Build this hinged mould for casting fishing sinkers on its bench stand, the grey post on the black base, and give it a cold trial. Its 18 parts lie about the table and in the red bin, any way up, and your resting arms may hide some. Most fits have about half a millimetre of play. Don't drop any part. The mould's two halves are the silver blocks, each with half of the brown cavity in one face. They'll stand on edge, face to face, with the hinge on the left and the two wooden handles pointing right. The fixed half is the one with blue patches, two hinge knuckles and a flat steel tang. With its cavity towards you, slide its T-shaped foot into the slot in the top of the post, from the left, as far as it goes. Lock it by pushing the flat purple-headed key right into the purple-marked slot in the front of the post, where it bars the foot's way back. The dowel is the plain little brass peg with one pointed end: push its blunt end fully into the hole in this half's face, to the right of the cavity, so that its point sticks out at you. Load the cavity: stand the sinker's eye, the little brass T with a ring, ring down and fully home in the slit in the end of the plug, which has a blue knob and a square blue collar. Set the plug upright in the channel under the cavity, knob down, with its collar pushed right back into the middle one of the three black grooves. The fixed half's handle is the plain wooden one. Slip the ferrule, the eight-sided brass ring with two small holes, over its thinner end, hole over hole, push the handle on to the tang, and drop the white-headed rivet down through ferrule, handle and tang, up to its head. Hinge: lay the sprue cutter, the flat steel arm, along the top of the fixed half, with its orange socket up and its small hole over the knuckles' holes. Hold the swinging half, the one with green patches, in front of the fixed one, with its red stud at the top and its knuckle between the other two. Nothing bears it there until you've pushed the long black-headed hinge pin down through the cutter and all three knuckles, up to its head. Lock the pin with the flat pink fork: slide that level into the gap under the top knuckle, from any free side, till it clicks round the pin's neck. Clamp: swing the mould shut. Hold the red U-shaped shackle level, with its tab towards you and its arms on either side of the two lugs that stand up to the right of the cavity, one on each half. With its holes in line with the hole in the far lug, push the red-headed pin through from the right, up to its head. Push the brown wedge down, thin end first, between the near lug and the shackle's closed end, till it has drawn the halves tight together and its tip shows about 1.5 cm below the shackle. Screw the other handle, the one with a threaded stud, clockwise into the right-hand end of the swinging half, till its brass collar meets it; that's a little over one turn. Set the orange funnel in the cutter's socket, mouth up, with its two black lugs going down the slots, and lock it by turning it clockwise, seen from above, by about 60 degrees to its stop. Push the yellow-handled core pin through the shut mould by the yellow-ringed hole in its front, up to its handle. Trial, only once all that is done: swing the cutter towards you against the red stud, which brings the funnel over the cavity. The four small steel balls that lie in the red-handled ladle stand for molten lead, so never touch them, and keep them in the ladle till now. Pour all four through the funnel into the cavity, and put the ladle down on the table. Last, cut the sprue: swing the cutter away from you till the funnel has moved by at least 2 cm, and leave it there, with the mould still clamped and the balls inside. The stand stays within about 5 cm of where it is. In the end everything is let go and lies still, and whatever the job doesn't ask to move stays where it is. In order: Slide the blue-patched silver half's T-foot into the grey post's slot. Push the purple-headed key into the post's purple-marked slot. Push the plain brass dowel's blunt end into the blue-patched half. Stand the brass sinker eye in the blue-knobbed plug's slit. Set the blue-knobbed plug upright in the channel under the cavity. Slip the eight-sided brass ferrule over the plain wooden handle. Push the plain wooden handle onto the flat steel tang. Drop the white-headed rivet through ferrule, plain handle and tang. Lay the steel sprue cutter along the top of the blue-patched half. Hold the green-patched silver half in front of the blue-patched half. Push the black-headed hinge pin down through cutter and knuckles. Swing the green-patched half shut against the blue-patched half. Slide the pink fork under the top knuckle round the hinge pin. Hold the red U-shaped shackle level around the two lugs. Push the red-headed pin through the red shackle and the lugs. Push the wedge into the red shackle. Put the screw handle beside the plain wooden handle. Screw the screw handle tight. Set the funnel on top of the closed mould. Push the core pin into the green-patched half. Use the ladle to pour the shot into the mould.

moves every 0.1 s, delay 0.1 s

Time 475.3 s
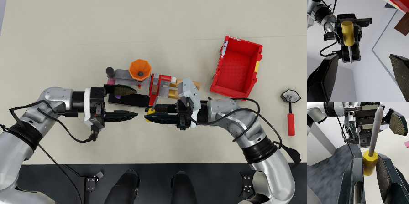C575 R490652285400502504504549587015e558649246 L486650290599514501493543590065e424628250

R505491505501502503490 L500502491497503494500
R505494504 L500502491497503493500
R503494504 L500502491497503493500
R503495503 L500502491497503493500
R503495503 L501502490497503493500
